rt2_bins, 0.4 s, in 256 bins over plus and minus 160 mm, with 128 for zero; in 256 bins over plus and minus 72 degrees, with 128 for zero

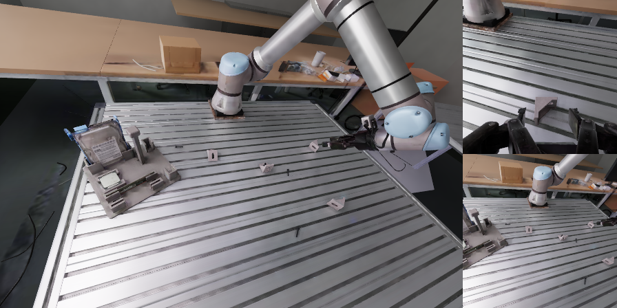R 351 348 69, -68 -22 -70, -31 95 0, 58. Camera 721 -290 508, -61 32 -73, 29 94 17

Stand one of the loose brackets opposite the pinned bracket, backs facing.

0 117 124 112 128 128 128 91
